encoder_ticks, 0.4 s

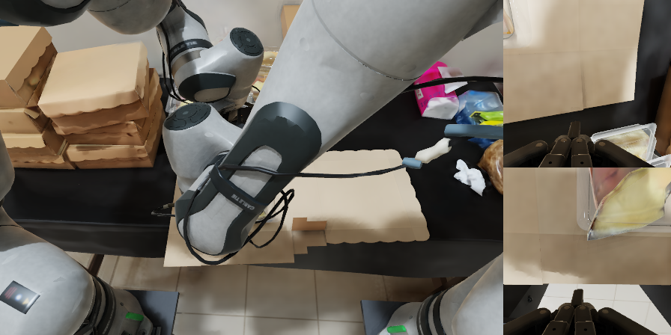R joints 35 12 29 -145 -1 149 59, 162 91 73, -13 -5 -99, 9 -99 4, 0. L joints -22 22 -1 -131 46 149 114, 510 149 63, 21 31 -93, -6 95 30, 0. Camera -101 -5 724, 59 5 -81, 5 -100 -3
2448,2186,2382,399,2037,3748,2722,0,1798,2295,2040,561,2572,3739,3350,0

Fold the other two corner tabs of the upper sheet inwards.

2479,2288,2389,494,2060,3729,2746,0,1821,2327,2092,557,2651,3814,3327,0
